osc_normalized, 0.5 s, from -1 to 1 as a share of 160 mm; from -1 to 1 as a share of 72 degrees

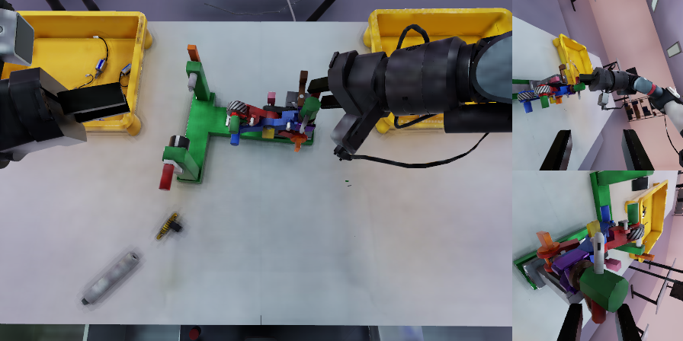R 403 -101 186, 28 69 -67, 24 62 75, 28. L 309 158 323, 37 -90 -22, -31 -34 89, 45. Camera 143 3 602, 29 0 -96, 1 -100 0

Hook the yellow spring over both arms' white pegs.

[-0.035, -0.078, 0.266, 0.000, 0.002, 0.001, -0.28, 0.000, 0.000, 0.000, 0.000, 0.000, 0.000, -1.00]
